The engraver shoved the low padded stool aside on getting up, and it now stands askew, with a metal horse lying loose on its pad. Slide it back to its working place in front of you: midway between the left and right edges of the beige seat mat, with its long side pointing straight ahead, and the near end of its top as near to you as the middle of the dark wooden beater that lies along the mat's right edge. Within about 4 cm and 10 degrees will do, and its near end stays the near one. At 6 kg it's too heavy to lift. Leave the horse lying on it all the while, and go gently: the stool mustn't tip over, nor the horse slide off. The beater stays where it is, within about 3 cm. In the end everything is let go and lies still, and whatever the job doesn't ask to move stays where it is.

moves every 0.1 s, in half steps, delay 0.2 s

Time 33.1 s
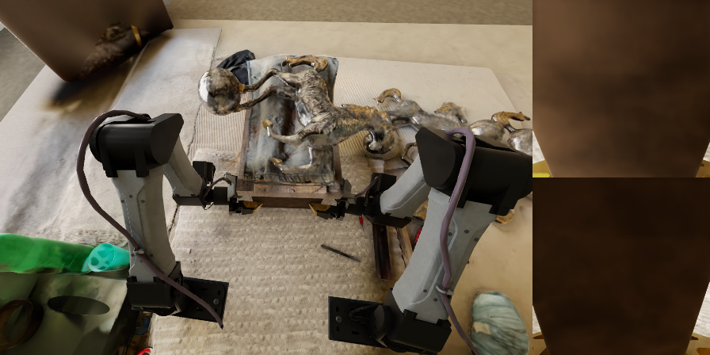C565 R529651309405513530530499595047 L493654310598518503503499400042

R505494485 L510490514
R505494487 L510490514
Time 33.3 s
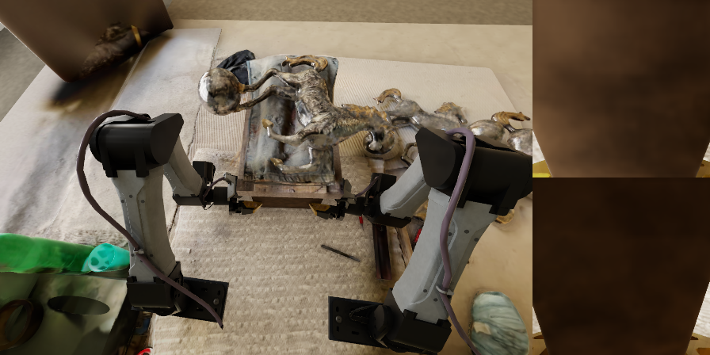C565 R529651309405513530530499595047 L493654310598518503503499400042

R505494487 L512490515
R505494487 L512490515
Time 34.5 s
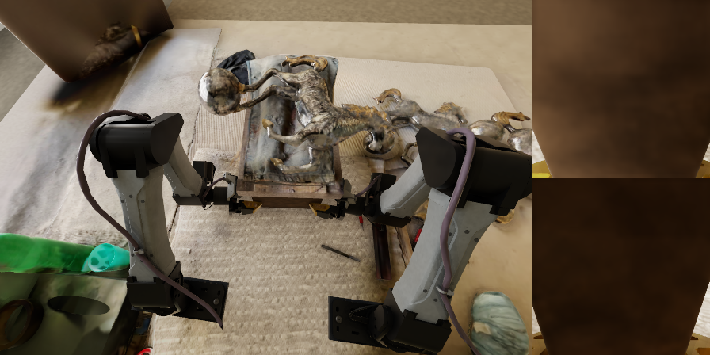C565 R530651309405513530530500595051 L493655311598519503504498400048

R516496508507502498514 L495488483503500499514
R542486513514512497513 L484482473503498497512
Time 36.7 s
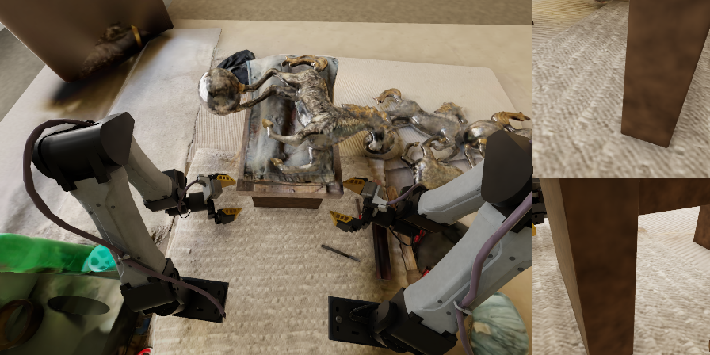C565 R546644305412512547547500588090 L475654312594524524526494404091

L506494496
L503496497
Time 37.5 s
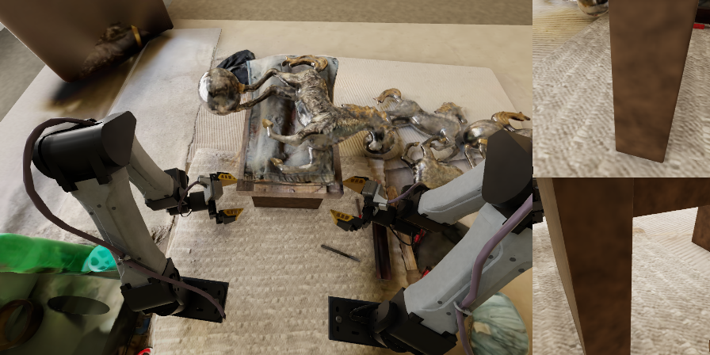C565 R546644306413512547547501588090 L477651311595521522523499403091

hold
hold
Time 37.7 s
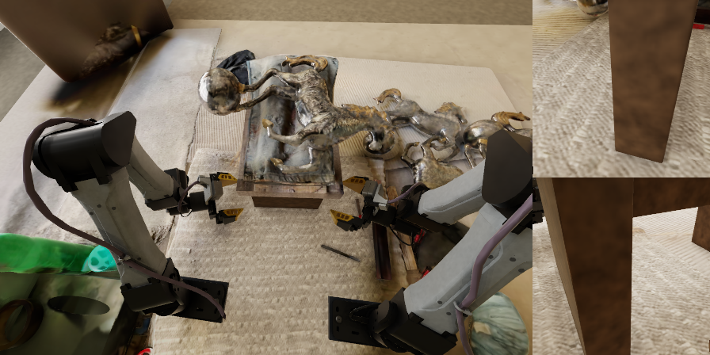C565 R546644306413512547547502588090 L477651311595521522523499403091

hold
hold
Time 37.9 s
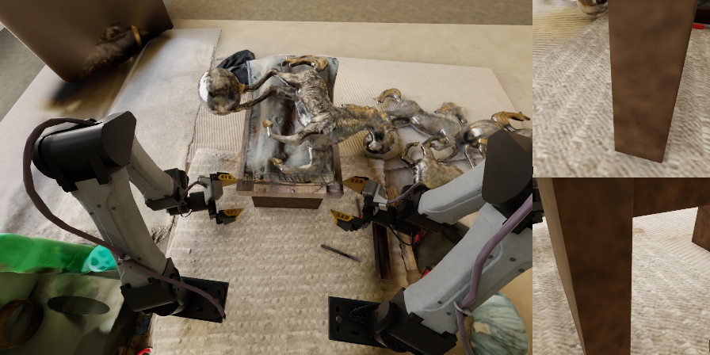C565 R546644306413512547547502588090 L477651311595521522523498403091

hold
hold
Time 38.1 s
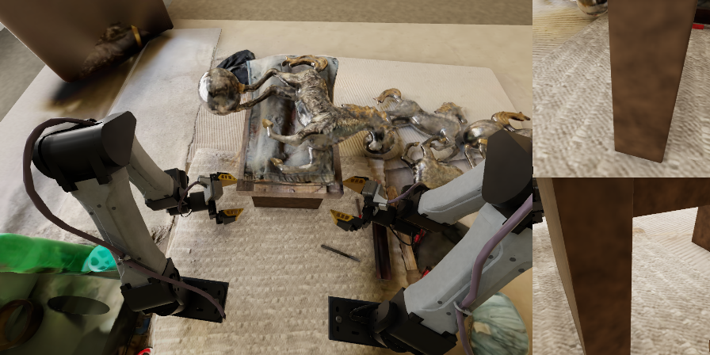C565 R546644306413512547547502588090 L477651311595521522523498403091

hold
hold
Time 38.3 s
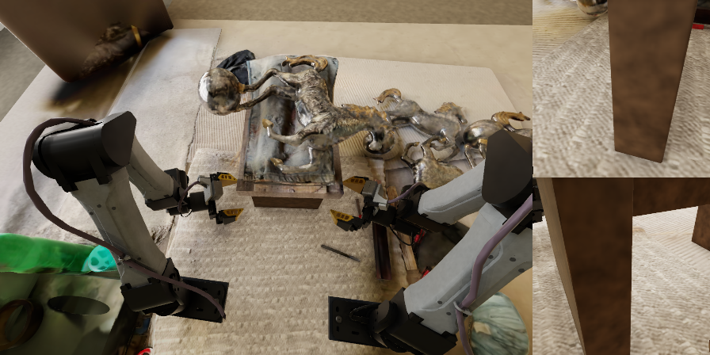C565 R546644306413513547547501588090 L477651311595521522523498403091

done
